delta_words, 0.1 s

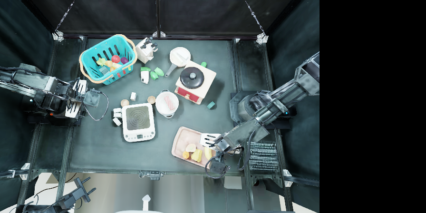R 228 785 54, 0 100 0, 97 0 -26, 55. L -305 725 209, 25 97 -5, 19 0 98, 63. Camera 876, -1 96 27, 100 1 0

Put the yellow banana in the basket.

R right 1 down 1 tipright 1 close 1 L right 0 tipaway 0
